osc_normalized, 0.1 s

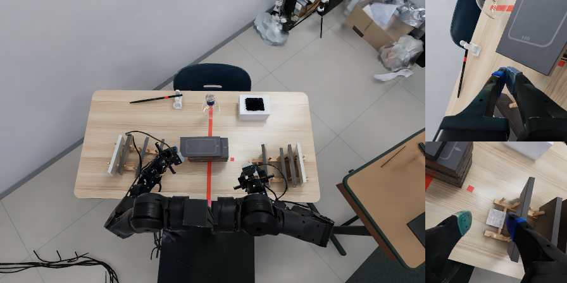R 200 -184 169, 74 6 -67, 29 -93 23, 44. L 304 150 139, 77 -37 -52, -63 -40 -66, 0. Camera -37 -37 1210, 33 1 -94, 1 -100 -1

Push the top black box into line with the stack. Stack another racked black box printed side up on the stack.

[-0.056, -0.071, 0.011, -0.022, -0.005, -0.094, 0.08, 0.011, -0.008, 0.003, -0.066, 0.085, 0.007, 1.00]
